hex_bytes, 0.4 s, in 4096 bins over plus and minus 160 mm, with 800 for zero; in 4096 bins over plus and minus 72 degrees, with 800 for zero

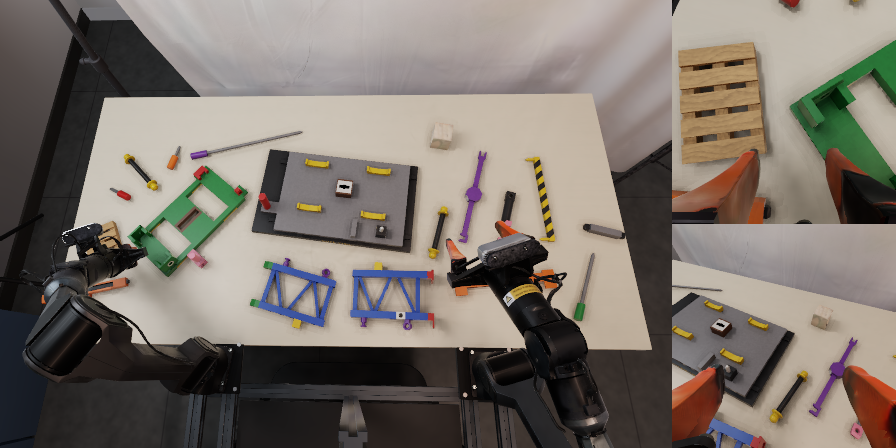R 227 690 214, -23 49 84, 96 -4 28, 91. L -530 913 248, -11 89 45, 96 -3 29, 44. Camera 980, -3 94 33, 100 3 0

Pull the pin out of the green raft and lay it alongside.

80080080080080080017E71FC1C6917A77FB8A28F9
